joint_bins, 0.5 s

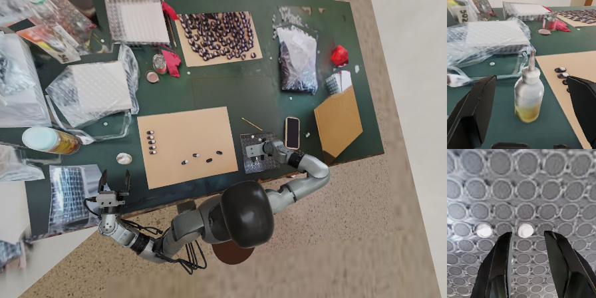R joints -104 -93 122 -29 26 29 40, 191 -252 19, 1 -1 -100, 100 -1 1, 26. L joints 22 30 57 -15 -43 17 -55, 191 341 120, 97 -20 -14, -20 -98 2, 61. Camera 176 168 847, 5 -29 -95, -17 -95 28

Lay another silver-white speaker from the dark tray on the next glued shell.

128 128 127 129 128 128 129 84 128 128 128 128 128 128 128 192
